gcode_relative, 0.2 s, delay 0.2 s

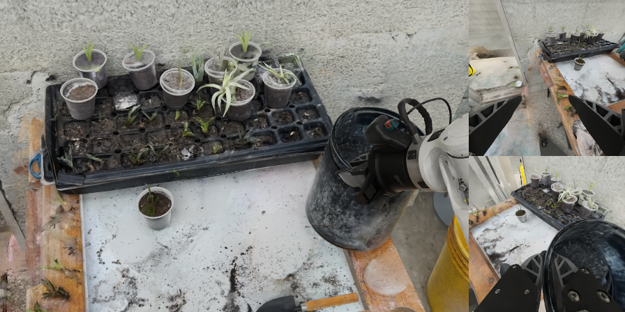R 497 -293 225, 53 46 -71, 66 -75 1, 9. L 353 302 201, 77 -23 -59, -28 -96 0, 82. Camera -6 -8 951, 61 -13 -78, -18 -98 2

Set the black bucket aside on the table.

T1 G91 G1 X-12.4 Y-0.6 Z-1.2 A0.0 B0.0 C0.0 S0.0
